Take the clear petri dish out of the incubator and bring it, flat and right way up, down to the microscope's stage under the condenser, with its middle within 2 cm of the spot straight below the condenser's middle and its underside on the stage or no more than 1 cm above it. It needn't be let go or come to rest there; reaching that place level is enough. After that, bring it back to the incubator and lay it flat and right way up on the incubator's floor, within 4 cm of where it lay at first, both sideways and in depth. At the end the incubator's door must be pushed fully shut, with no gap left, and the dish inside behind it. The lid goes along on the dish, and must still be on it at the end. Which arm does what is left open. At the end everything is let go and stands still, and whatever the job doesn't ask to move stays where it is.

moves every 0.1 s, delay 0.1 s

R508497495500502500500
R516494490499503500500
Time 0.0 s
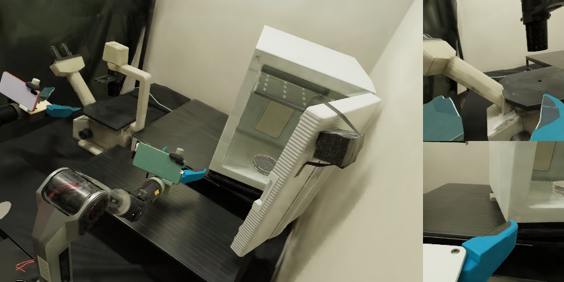C531 R522646452545499589589496455143 L401645508549499587586515451144

R530488480499506501494
R540481473499508501494
R548473470500510501492
R552469469500511501495
R555468470500510501494
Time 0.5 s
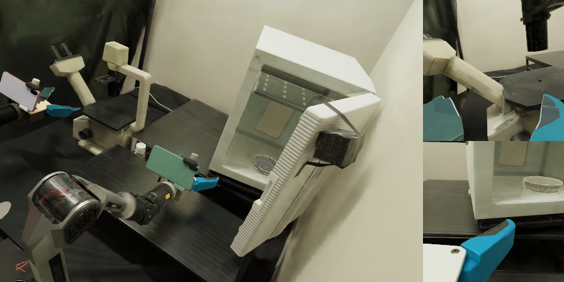C531 R537644442554504584584496446134 L401645508549499587586515451144

R557469472500510500500
R559472480500507500500
R560474488501505500500
R559481504501503500500
R556488515
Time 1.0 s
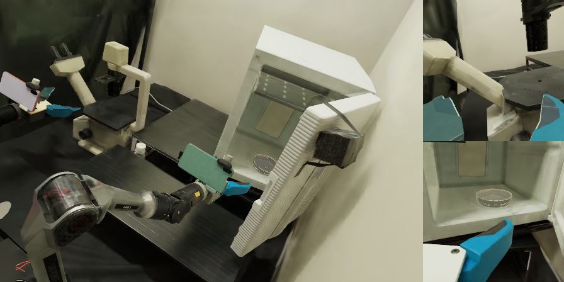C531 R561634434564504577577497436130 L401645508549499587586515451144

R549493525
R542495529
R531495525
R522495521
R512495512
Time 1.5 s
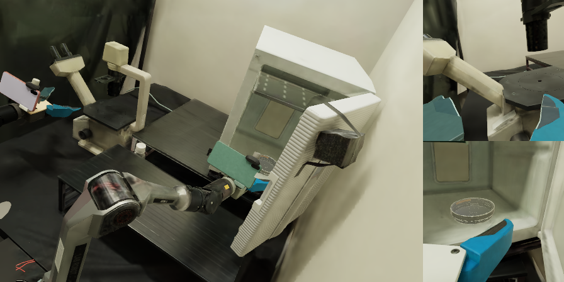C531 R581633443565505576576498435130 L401645508549499587586515451144

R504494507
R500494504
R500493503
R500493502
R500493502
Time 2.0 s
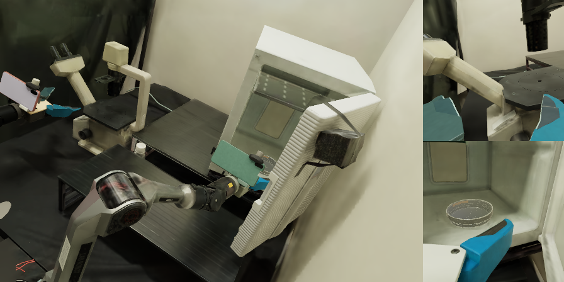C531 R582633445565505576576498435130 L401645508549499587586515451144

R500495501
R500497501
hold
hold
hold
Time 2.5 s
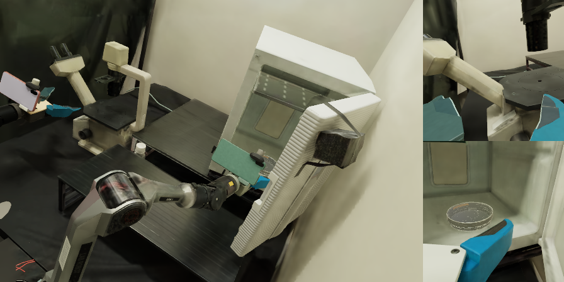C531 R582632445565505576576498435130 L401645508549499587586515451144

hold
R505501508
R511501515
R517502524
R522504529
R523506531
R523508531
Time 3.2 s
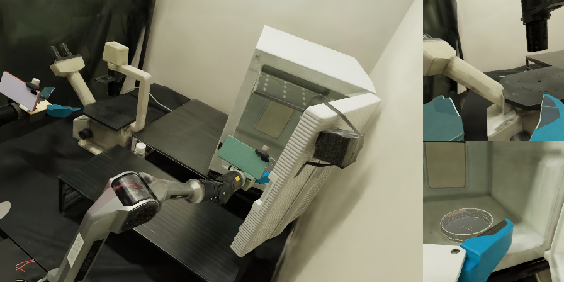C531 R590632455565504576576497435129 L401645508549499587586515451144

R518512524
R514515518498501501500
R510515511
R508513508498500501500
R505507504
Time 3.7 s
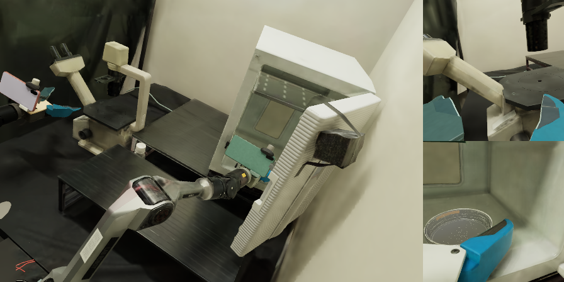C531 R596638463565507576576497435129 L401645508549499587586515451144

R502503501
R501500500500500500494
R501499499500500500494
R501499499500501500488
R501500499500501500488
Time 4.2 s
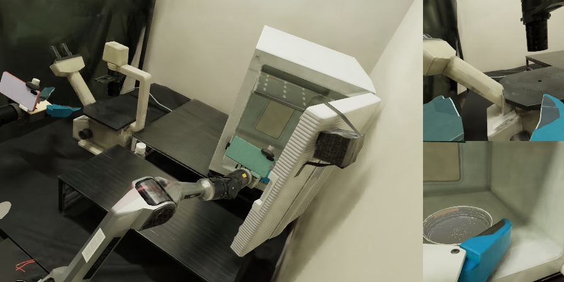C531 R596639464565507576576497435119 L401645508549499587586515451144

R501500499500500500488
R500499499500500500488
R500492500501500499488
R500485500502500498488
R500479500502500498494
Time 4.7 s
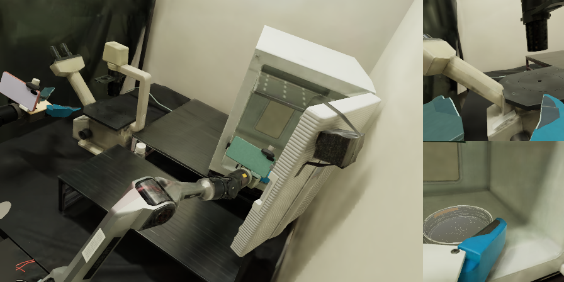C531 R596639464565507576576497435108 L401645508549499587586515451144

R499475500503500498494
R499480500502500498494
R498485499502500498504
R498488498
R498489498
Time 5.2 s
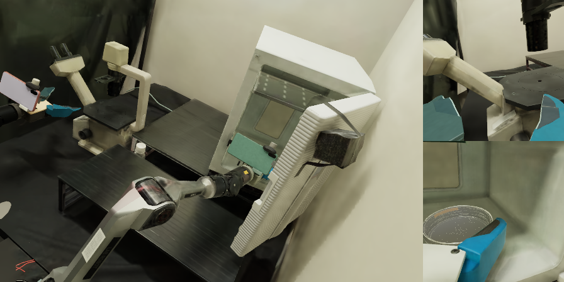C531 R597635464565505576576497435108 L401645508549499587586515451144

R498489499
R498489499
R498491499
R498494500
R499497500
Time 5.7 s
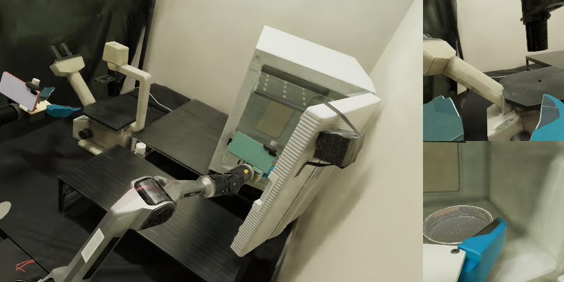C531 R596632464565504576576497435108 L401645508549499587586515451144

hold
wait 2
R493500493
R487500485
R479499474499500500500
R475496466
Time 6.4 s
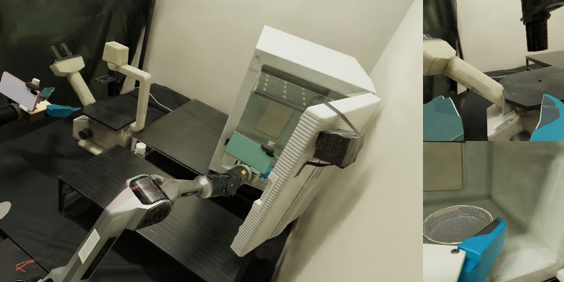C531 R591633460564505576576497436108 L401645508549499587586515451144

R474494460
R474494459501502500500
R474495459
R473496459
R467497461500501500500
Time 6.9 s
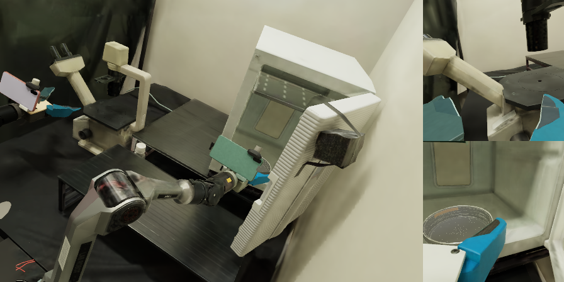C531 R578631444565505576576498435108 L401645508549499587586515451144

R461498462499500500500
R451499468499498500500
R444499473499497500500
R437501482499496500500
R432503489499494500500
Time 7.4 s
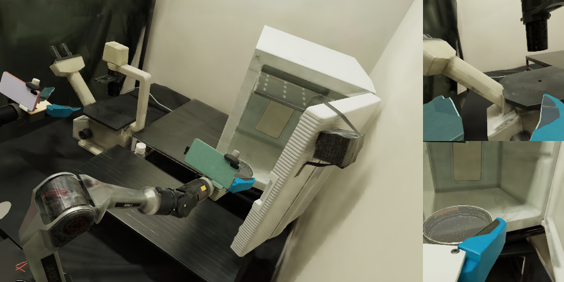C531 R556629431563505577578498437108 L401645508549499587586515451144

R431506497499492501500
R432510502498491501500
R433512510497489502500
R434513516497488501500
R435514522497487501500
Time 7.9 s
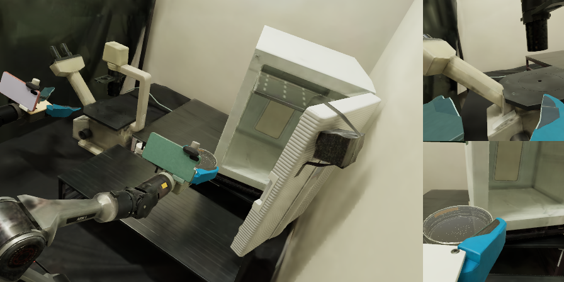C531 R525628434550504587587498450107 L401645508549499587586515451144

R437515526497486501500
R438515529497486501500
R438514530498485501500
R438515532498485500500
R438516535498485500500
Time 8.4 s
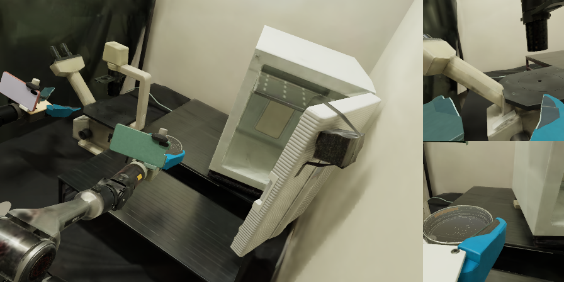C531 R497631446529505596596498471107 L401645508549499587586515451144

R438516537498485500500
R439512539499485500500
R440509541500485500500
R440508542500485499500
R440509542500484499500
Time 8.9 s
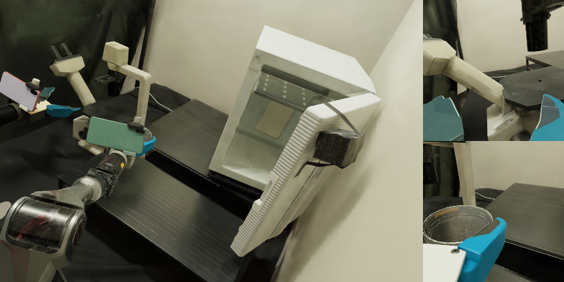C531 R471637461508507599600497493107 L401645508549499587586515451144

R438510543500484500500
R442511546500485500500
R447511548500487500500
R460510551500490500500
R470509553500492501500
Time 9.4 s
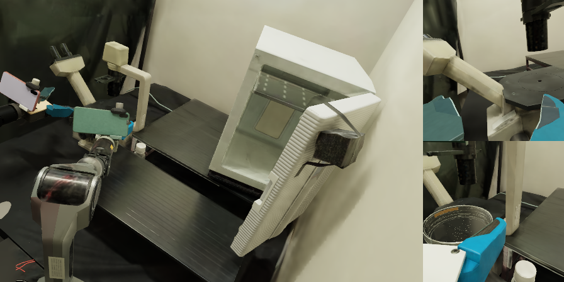C531 R451640478490507599599496511107 L401645508549499587586515451144

R480508553500495501500
R485510552499497500500
R489514549497498500500
R490516547497498500500
R491517544497499500500
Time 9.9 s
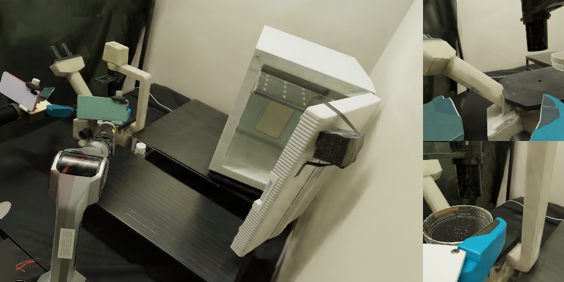C531 R444641502483504599599497517107 L401645508549499587586515451144

R492517543497500500500
R493520537497500499500
R493523532497500500500
R495525523497500500500
R496526516497500500500
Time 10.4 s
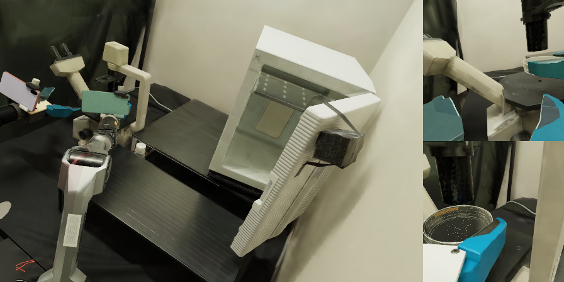C531 R441646516483505598599497517107 L401645508549499587586515451144

R498521509
R499514505
R499508503
R499505502
R499505502
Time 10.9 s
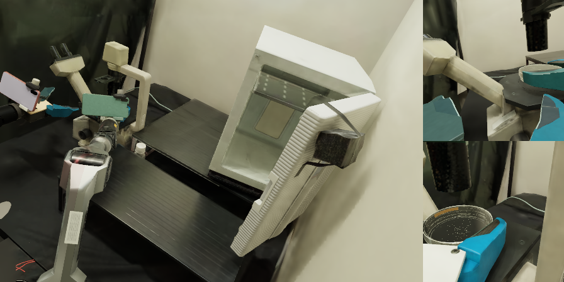C531 R441650518483506598598497517107 L401645508549499587586515451144

R499505502
R499505502
R500505501
R500504501
R501502500
R500501500
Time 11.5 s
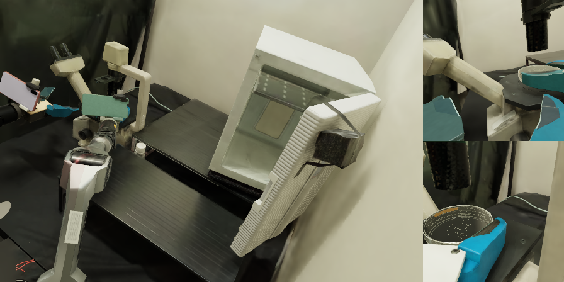C531 R441651518483507598599497517107 L401645508549499587586515451144

hold
hold
R501491498
R501483497
R502477488
R504472478
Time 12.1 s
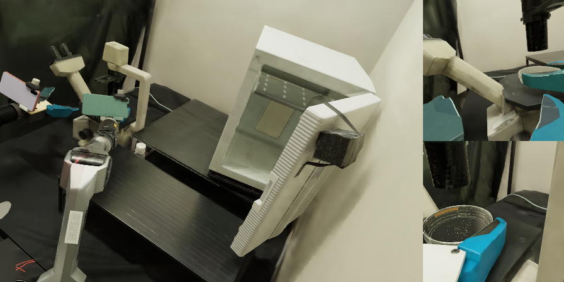C531 R441650517484509598599498517107 L401645508549499587586515451144

R505475466
R507484459
R508490451
R510490446
R514486439503502500500
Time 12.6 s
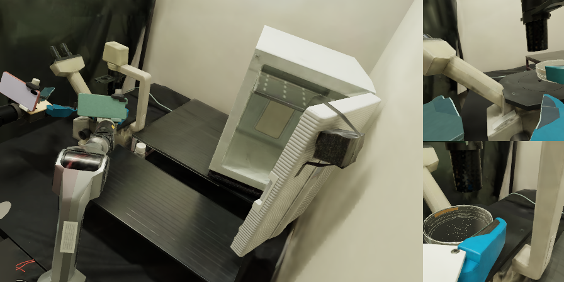C531 R442646500482510598598498518107 L401645508549499587586515451144

R519483435504503500500
R530482437504507500500
R540483440503509500500
R553485447503513499500
R561486453503515499500
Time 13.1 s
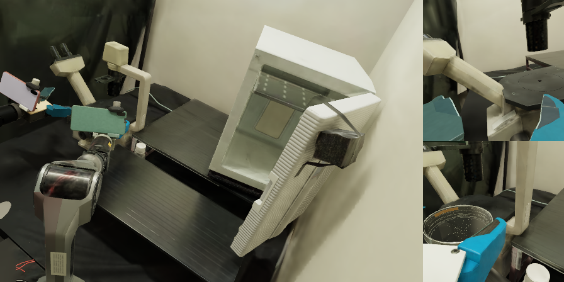C531 R453641474491509599600498509107 L401645508549499587586515451144

R565487457503516499500
R566488459502517500500
R567489460502517500500
R567492460501517499500
R567495460500517499500
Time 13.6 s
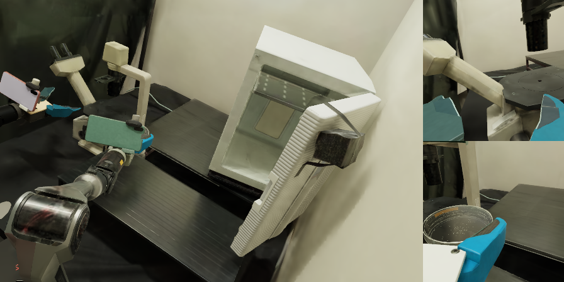C531 R476636459512506599599498488107 L401645508549499587586515451144

R566497461499516499500
R567497462499516500500
R567497463499516500500
R565498464499516500500
R564498465499516500500
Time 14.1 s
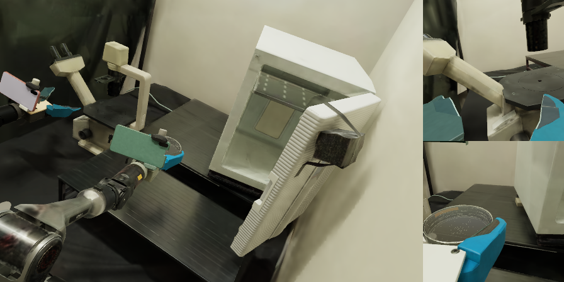C531 R508632442538505593593497463107 L401645508549499587586515451144

R565498468499515500500
R567498470499515500500
R569495477500513500500
R570496484500512500500
R571498494501510500500
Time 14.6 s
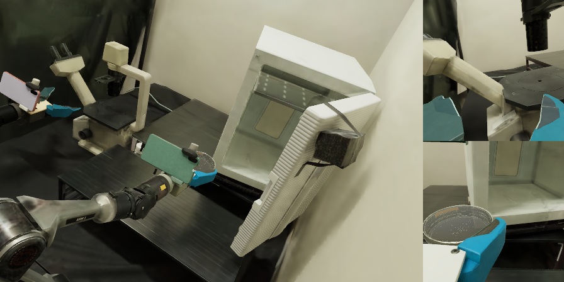C531 R534631431555507583583497445107 L401645508549499587586515451144

R570496501502508499500
R569495509502505499500
R567495515502503498500
R560497523
R553499529502501499500
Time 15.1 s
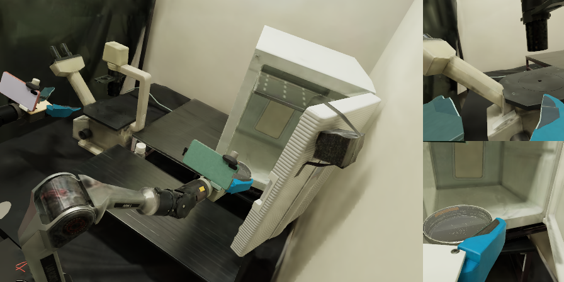C531 R566631434564506576577497436106 L401645508549499587586515451144

R544500534
R537501536
R533504536
R530506537
R530508537500499500500
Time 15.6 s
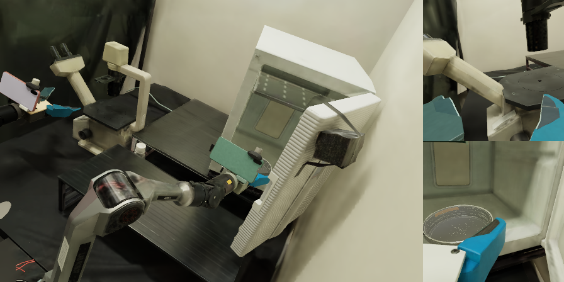C531 R583632449565504576576497435106 L401645508549499587586515451144

R530508537
R524512531
R519515525498500502500
R512516517497500502500
R508515510498500502500
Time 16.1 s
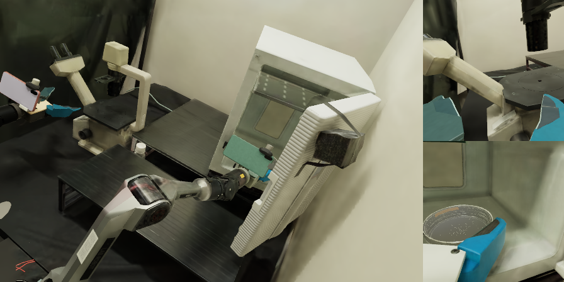C531 R594636462564506576577497436106 L401645508549499587586515451144

R504510505
R502505502
R501501501500500500522
R500499500500500500522
R500500500500500500512
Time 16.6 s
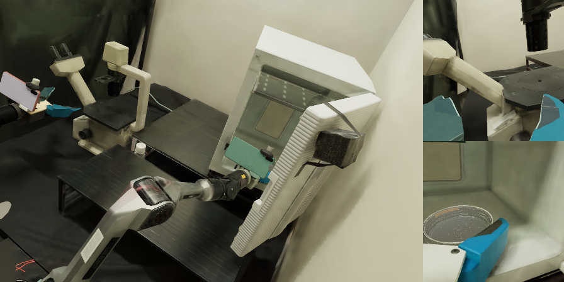C531 R595639463564507576577497436126 L401645508549499587586515451144

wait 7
R498492498501500499500
R496483496502500498500
R489480486
R483478477
R475481468
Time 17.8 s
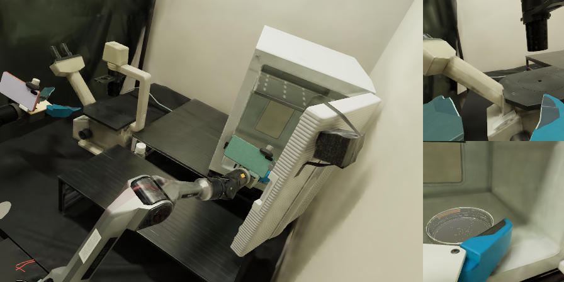C531 R592636460564507576577498436127 L401645508549499587586515451144

R472483461
R468487452501501498494
R464488448501502498494
R460490444502503497488
R458491443503504496488
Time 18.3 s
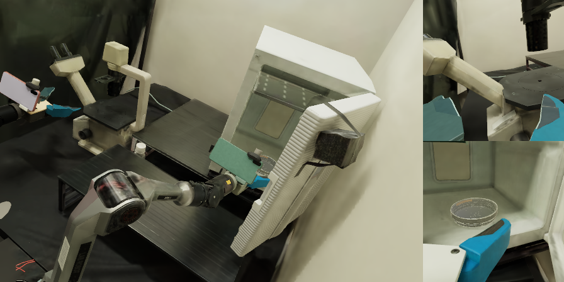C531 R578634444565507576576498435120 L401645508549499587586515451144

R457494442503506496488
R457497442503507496488
R459499440503509496488
R460500440502509496488
R464501438502510497488
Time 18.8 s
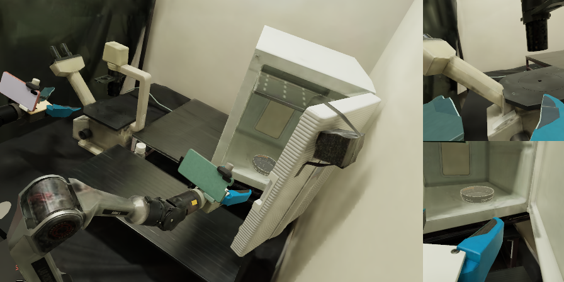C531 R558635418573504569569498427094 L401645508549499587586515451144

R466501437502509497488
R469503435501510498488
R473507432500511499488
R484510429499514500488
R494511427499516501488
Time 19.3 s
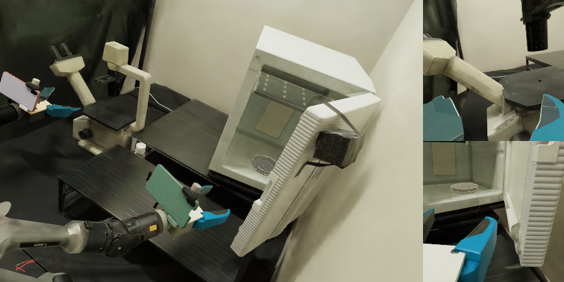C531 R545634391582500557557497418071 L401645508549499587586515451144

R508510430499518501488
R519508432500520501488
R529506439500519501488
R535503446500518500488
R544498465500513498488
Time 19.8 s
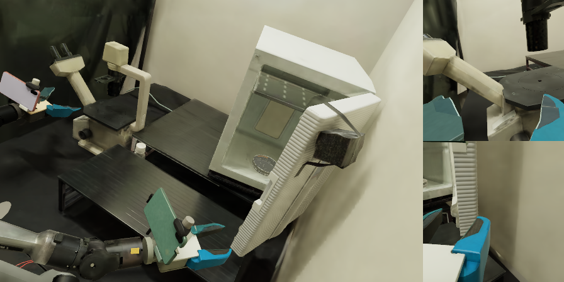C531 R553637362595501532532498405048 L401645508549499587586515451144

R553497478499509498488
R551492494500504497488
R546490506500500497488
R528491523500494497488
R514492536500489497488
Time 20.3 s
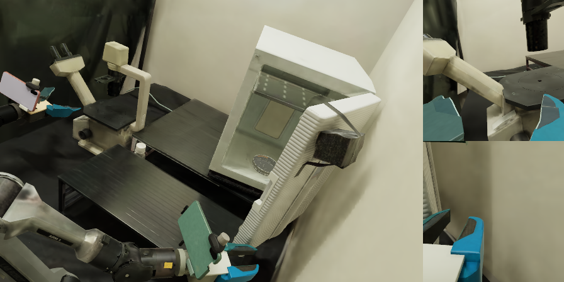C531 R571638359597503526526498403028 L401645508549499587586515451144

R498494545500486498488
R489495551500484498488
R479495554500483498491
R474494553501483498493
R472494551501484498495
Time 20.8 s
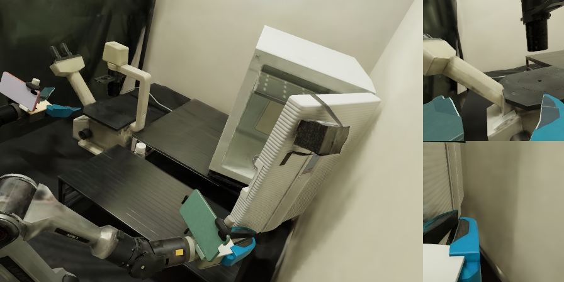C531 R568638378589503545545497411002 L401645508549499587586515451144

R470493550501485498500
R471493550501485498500
R472494549501485498500
R477494548501486498500
R481493550501487498500
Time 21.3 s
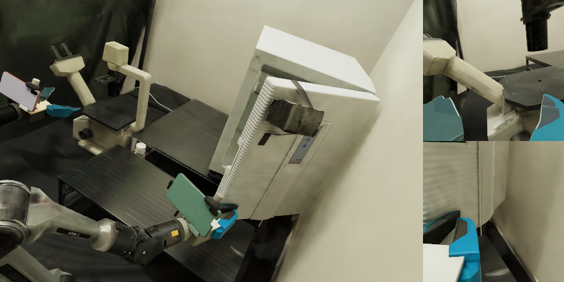C531 R558637399578503563563497422000 L401645508549499587586515451144

R485493552501487498500
R488493553501488498500
R492494551501490498500
R495494549501491498500
R498494544501492498500
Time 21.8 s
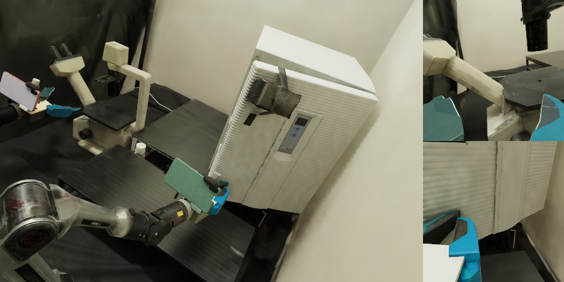C531 R553637420567503574575498433000 L401645508549499587586515451144

R500494541501493498500
R501494535501495498500
R501494531501496499500
R502495524501497499500
R503497520501497499500
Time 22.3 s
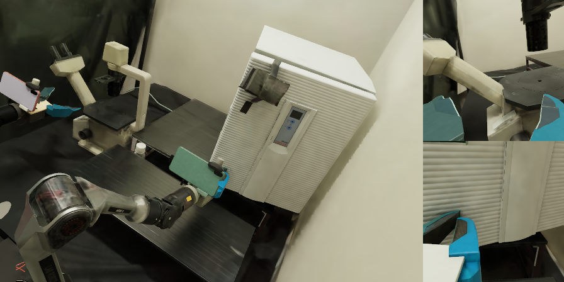C531 R553635435561502580580498439000 L401645508549499587586515451144

R503500515
R502500512
R501499508
R501499505
R500499505
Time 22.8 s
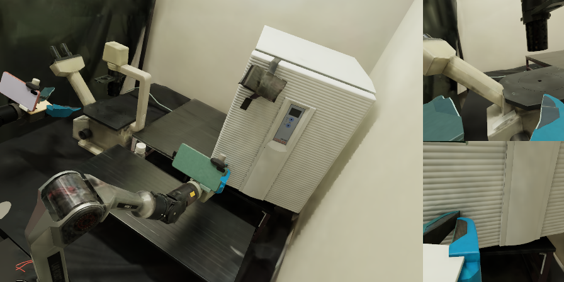C531 R554636438560502580580498440000 L401645508549499587586515451144

R500499505
R500499505
R500499505
R500499505
R500499505
R496499497
R493499490
R487500477500499499523
R481498465500499499523
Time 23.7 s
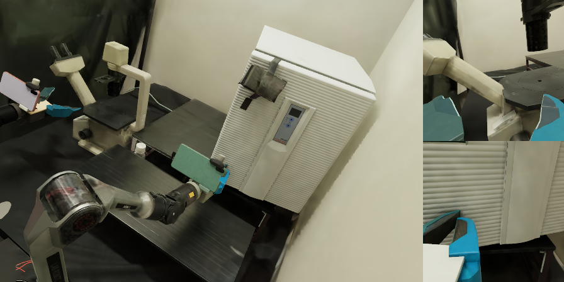C531 R552637436559503580580497441009 L401645508549499587586515451144

R479496460501499499540
R478494461502499499540
R481495469502499499540
R485496476502499499540
R491496487501499499540
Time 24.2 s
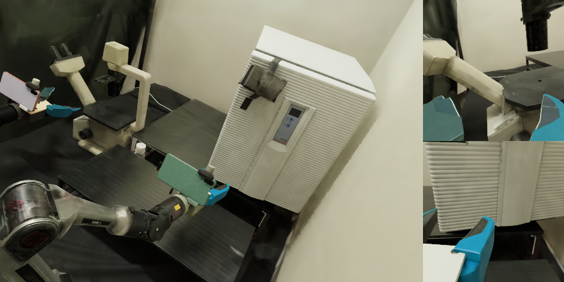C531 R545636421559502580581497441084 L401645508549499587586515451144

R494497494501499499540
R497497497501500499528
R498498497501500499512
R498498498
R498497498
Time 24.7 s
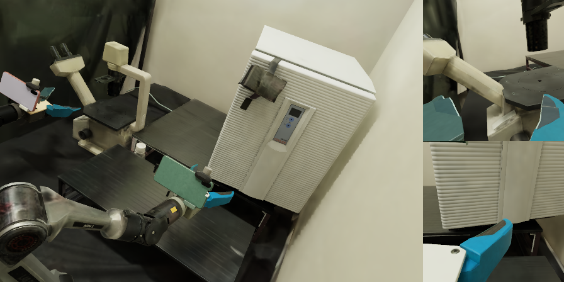C531 R544636420559502581581497441127 L401645508549499587586515451144

R499497498
R500498498
hold
hold
hold
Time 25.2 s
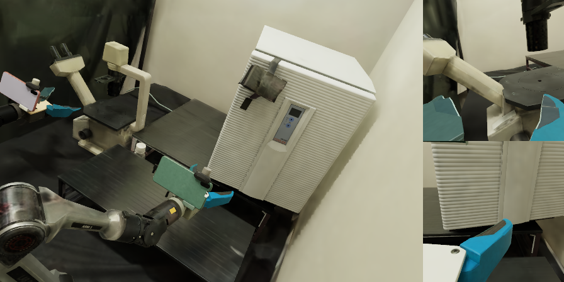C531 R543635420559501581581497441127 L401645508549499587586515451144

hold
hold
hold
hold
hold
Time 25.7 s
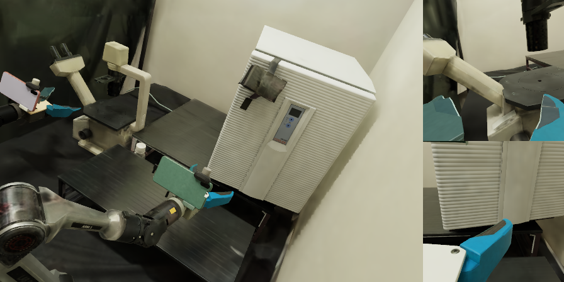C531 R543635420559501581581497441127 L401645508549499587586515451144

hold
hold
hold
hold
hold
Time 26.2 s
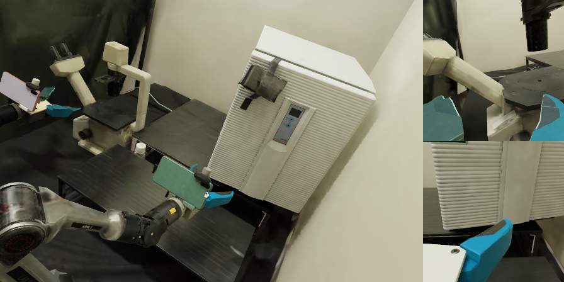C531 R543635420559501581581497441127 L401645508549499587586515451144

hold
hold
hold
hold
hold
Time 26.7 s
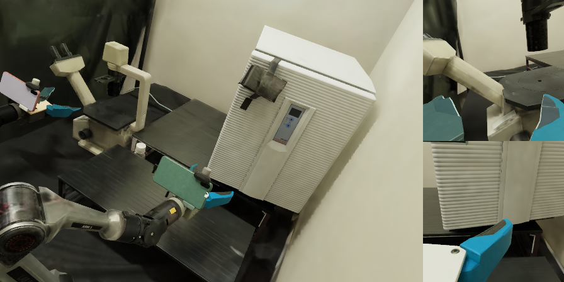C531 R543635420559501581581497441127 L401645508549499587586515451144

done
